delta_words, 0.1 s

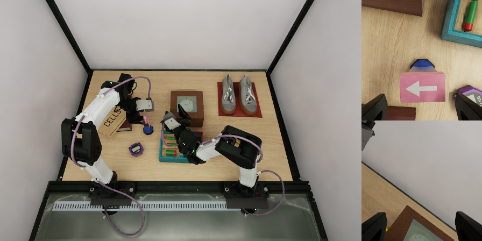R -27 754 492, -28 -11 96, 80 -57 17, 67. L -180 812 494, 36 93 6, 17 -1 -99, 69. Camera 961, 1 86 50, 100 -1 0

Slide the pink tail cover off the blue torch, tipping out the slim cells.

R tipaway 0 open 1 L right 4 down 18 tipnear 1 ccw 1 open 1
